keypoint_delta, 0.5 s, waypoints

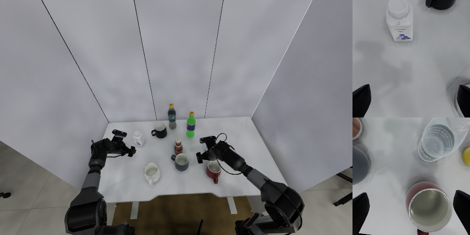R 160 733 396, -5 93 36, 98 -3 21, 99. L -307 711 439, 13 87 47, 96 1 -29, 99. Camera 891, -2 72 69, 100 3 0

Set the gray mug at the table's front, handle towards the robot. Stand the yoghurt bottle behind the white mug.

R349548451506475569520476527 L494526595507499495499503499
